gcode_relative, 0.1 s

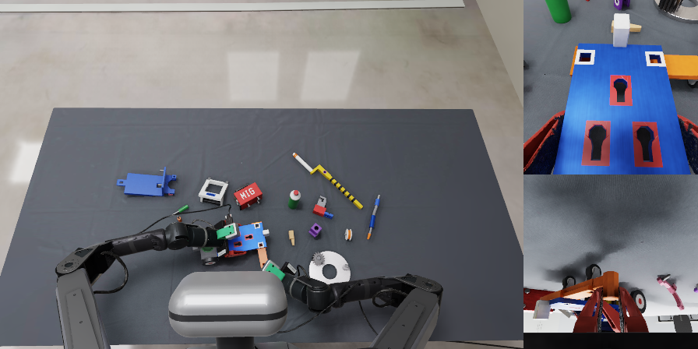R 278 -78 56, 41 55 -72, -81 59 -1, 18. L 403 14 46, 12 -78 -61, -99 -16 2, 86. Camera 65 -30 1208, 45 -3 -89, -3 -100 2

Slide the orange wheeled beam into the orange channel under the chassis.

T1 G91 G1 X0.7 Y0.6 Z-0.1 A0.0 B0.0 C0.0 S0.6
T2 G91 G1 X0.0 Y0.0 Z0.0 A0.0 B0.0 C0.0 S45.1
